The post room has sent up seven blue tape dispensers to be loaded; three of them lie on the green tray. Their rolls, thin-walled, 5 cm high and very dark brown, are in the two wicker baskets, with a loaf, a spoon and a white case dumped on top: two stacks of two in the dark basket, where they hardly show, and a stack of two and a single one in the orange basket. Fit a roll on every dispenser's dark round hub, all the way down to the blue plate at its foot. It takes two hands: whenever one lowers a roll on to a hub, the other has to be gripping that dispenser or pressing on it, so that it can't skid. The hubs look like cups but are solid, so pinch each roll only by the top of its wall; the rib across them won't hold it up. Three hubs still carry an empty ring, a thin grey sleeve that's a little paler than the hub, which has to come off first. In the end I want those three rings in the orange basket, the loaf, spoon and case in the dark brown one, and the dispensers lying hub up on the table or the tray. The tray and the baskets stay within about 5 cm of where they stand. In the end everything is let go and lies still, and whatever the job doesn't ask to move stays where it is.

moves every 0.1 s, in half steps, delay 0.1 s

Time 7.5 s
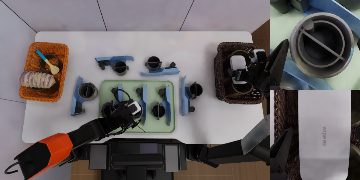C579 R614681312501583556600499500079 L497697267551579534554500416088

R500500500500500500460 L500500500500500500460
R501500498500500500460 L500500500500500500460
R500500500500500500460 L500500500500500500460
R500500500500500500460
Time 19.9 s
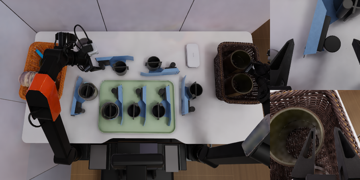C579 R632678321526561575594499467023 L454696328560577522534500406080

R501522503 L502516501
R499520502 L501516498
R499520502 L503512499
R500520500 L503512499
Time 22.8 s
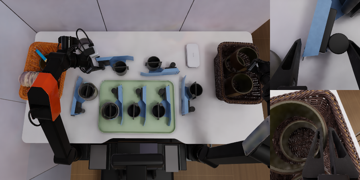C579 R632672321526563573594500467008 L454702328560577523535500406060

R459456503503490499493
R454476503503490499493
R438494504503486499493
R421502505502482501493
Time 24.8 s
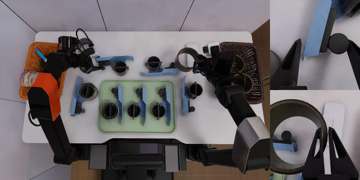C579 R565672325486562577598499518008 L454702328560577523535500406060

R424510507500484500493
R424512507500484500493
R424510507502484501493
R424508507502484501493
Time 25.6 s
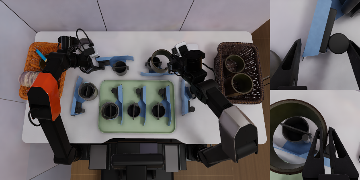C579 R536676327470562573592499539008 L454702328560577523535500406060

R424514507500484500493
R422512506500482500493
R422512506500482500493
R423512504500482500493
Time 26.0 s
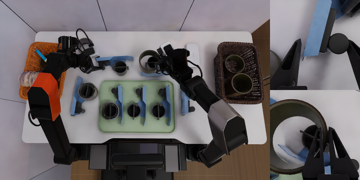C579 R522678328462561569588499548008 L454702328560577523535500406060

R423514504500484500493
R422514506500484500493
R422514506498482499493
R429514505498484499493
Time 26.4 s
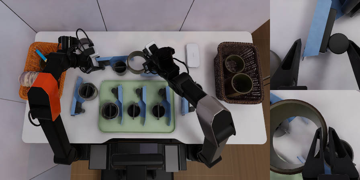C579 R507680329455561565582499558008 L454702328560577523535500406060

R438512504500486500493
R448510502500488500493
R454508503500490500493
R463506503500492500493
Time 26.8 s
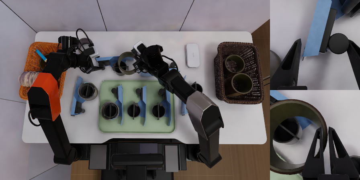C579 R497682330450562561577499564008 L454702328560577523535500406060

R467504500500492500493
R473504501
R476502500500494500493
R480502500
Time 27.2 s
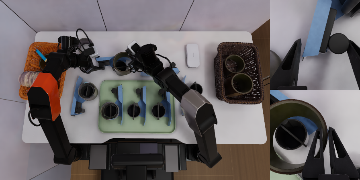C579 R491683330448562559574499567008 L454702328560577523535500406060

R482502501
R480500500499496502493
R482500501500494500493
R485500500
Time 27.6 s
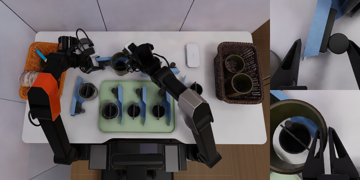C579 R488683331446562557572499569008 L454702328560577523535500406060

R485502500
R488500497
R495500497
hold
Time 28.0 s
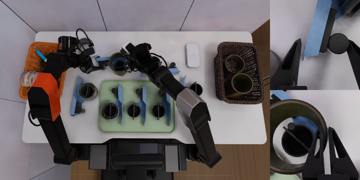C579 R486684331445562556571499570008 L454702328560577523535500406060

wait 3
R498512499
R499526502
R500538500
R500542500
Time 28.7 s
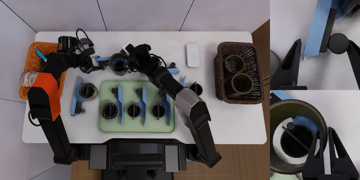C579 R486686331445562556571499570008 L454702328560577523535500406060

R502538501
R502532501
R502526501
R502520501
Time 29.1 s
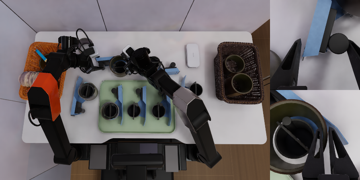C579 R486693331445562556571499570008 L454702328560577523535500406060

R502518501
R501516503
R499516502
R501516503
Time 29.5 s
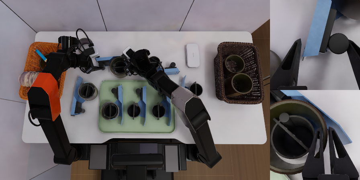C579 R485696330445562556571499570008 L454702328560577523535500406060

R501516503
R501514503
R502508501502500501514
R502502501501500503505
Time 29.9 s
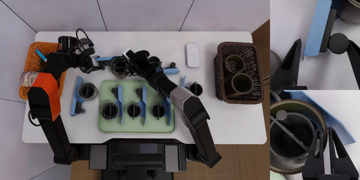C579 R485699331445562556571499570009 L454702328560577523535500406060

hold
hold
hold
hold
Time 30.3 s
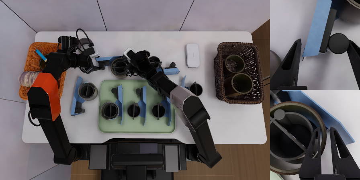C579 R486699331445561557571499570013 L454702328560577523535500406060

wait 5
L500500500500500500514
L500500500500500500513
L500500500500500500511
hold
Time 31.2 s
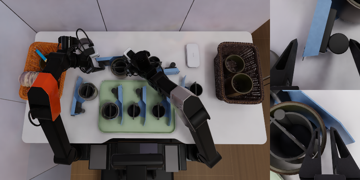C579 R486699331445561557571499570012 L454702328560577523535500406071

hold
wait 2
R500486500 L500486500
R500472500 L500472500
R500452500 L500450500
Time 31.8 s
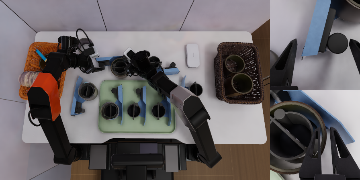C579 R486699331445562556571500570012 L454701328560577522535499406071

R498430504 L500436500
R518428499502506501500 L516440490503506497500
R538438494500512500500 L532450478503512495500
R561458488498518499500 L549472461501518494495
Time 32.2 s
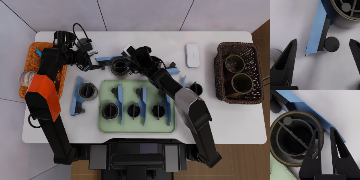C579 R487689330446563556572500569012 L455692327561577521534499406071

R575476486498520499500 L558486456501520494495
R582484485498522499500 L560494451501522494494
R580482484497522501500 L562494452503522493500
R577480485497522501500 L562494452503522493495
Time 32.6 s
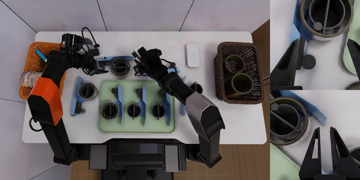C579 R500686327454565560580502560012 L466690319566574513522497402065

R577480485498522499500 L560494451503522493500
R577482485498522499500 L560494451502522492495
R577482485498522499500 L560496451502522492500
R579482486498522499500 L560496451503522493500
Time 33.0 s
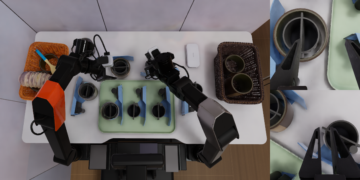C579 R515685323463568564588503548012 L477689311571570504508497400059

R578484483498522499500 L560496451503522495500
R579486482496522498500 L560494451501522494494
R579486482496522498500 L559496454502522492494
R578484483498522499504 L550498459501520494495
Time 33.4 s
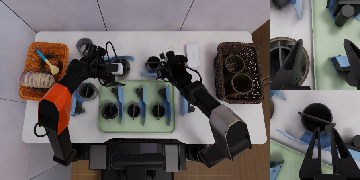C579 R529683320472570566594504535012 L488689302574567494494498400054

R578486483498522499500 L544500463500518496500
R579486482496522498500 L537500469502514496500
R581488482496522498500 L532504473502512496500
R578486483496522498500 L527502480500510496500
